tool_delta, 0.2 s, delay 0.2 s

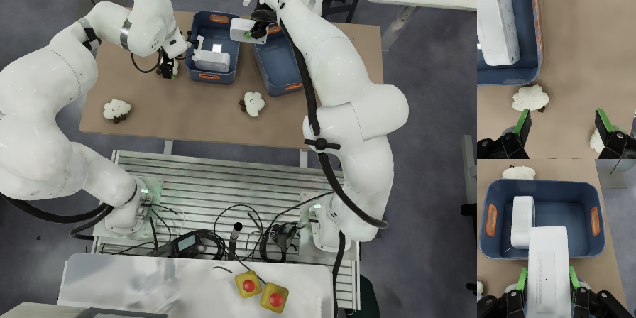R 50 931 758, -59 81 8, 14 0 99, 47. L -218 954 613, 0 100 0, -12 0 -99, 82. Camera 1115, 1 96 28, 100 -1 0

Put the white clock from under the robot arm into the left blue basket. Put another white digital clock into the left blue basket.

R559523545501499500461 L494504502500500501501
